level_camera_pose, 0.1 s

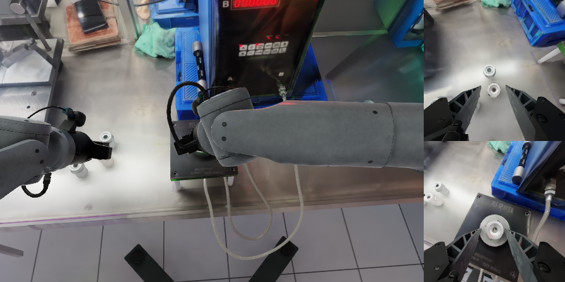R -22 591 336, -19 88 43, 91 0 42, 43. L -268 637 335, 10 87 48, 98 0 -19, 46. Camera 715, 0 87 49, 100 0 0
R495648334481588543591500542043 L433659334510587548598500481046

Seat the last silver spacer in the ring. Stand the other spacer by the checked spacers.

R496644334481588543591499542044
